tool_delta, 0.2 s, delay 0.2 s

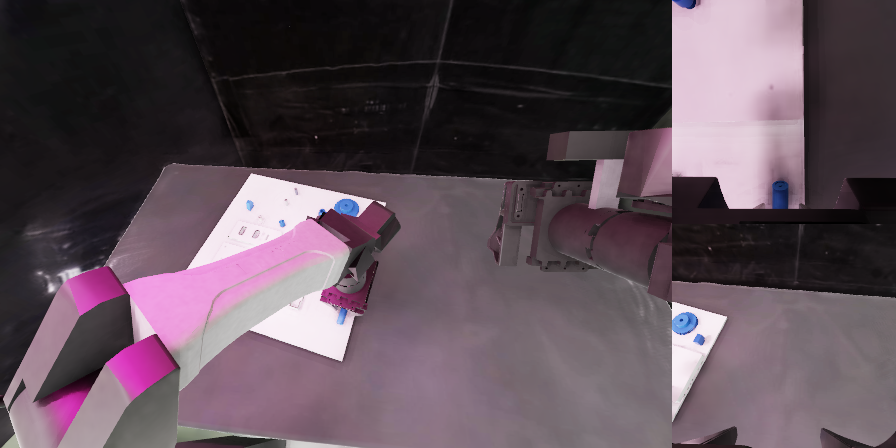R 249 351 202, 2 69 73, 100 0 -3, 74. L -1 541 176, 6 98 17, 94 0 -34, 29. Camera 566, -3 82 57, 100 3 0

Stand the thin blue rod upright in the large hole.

R500500500 L497498500501499500499
